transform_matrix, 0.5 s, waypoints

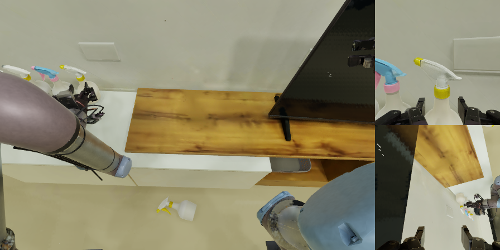R 425 -384 907, 50 72 -49, -82 57 0, 55. L 646 412 577, 96 22 -18, 22 -98 -2, 51. Camera 74 9 1187, 53 -4 -85, -4 -100 2
right matrix: -0.276 -0.823 0.496 0.425 -0.407 0.567 0.716 -0.384 -0.871 -0.005 -0.491 0.907; gripper: 0.055
left matrix: 0.175 0.217 0.960 0.646 0.023 -0.976 0.216 0.412 0.984 -0.016 -0.176 0.577; gripper: 0.051

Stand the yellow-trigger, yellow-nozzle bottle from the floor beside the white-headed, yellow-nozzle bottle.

right matrix: -0.277 -0.823 0.496 0.425 -0.407 0.568 0.716 -0.384 -0.871 -0.004 -0.492 0.907
left matrix: 0.172 0.218 0.961 0.608 0.034 -0.976 0.215 0.402 0.984 -0.004 -0.175 0.587
